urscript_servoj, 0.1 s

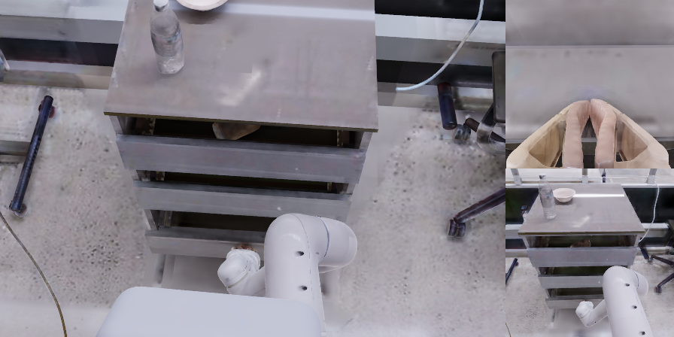R joints 10 78 39 96 -128 53 -51, 611 14 -608, 61 2 -79, -2 100 1, 0. Camera -53 -69 1121, 48 4 -88, 9 -100 0
servoj([0.1670, 1.3627, 0.6787, 1.6686, -2.2368, 0.9324, -0.8902])
rq_move(255)

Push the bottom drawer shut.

servoj([0.1803, 1.3687, 0.6576, 1.6267, -2.2403, 0.9199, -0.8995])
